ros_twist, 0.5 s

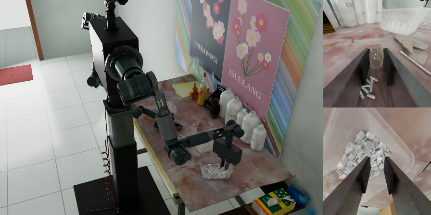R 507 -386 61, -1 -1 -100, 36 -93 0, 22. L 441 58 19, 72 -62 -31, -65 -76 0, 20. Base. Camera -261 -1432 1303, 30 77 -56, 93 -36 0

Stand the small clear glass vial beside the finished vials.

right_twist: {linear: {x: 0.008, y: 0.084, z: -0.002}, angular: {x: 0.00, y: 0.00, z: -0.06}}
right_gripper: {position: 0.020}
left_twist: {linear: {x: 0.000, y: 0.000, z: 0.000}, angular: {x: 0.00, y: 0.00, z: 0.00}}
left_gripper: {position: 0.016}
cmd_vel: {linear: {x: 0.000, y: 0.000}, angular: {z: 0.000}}
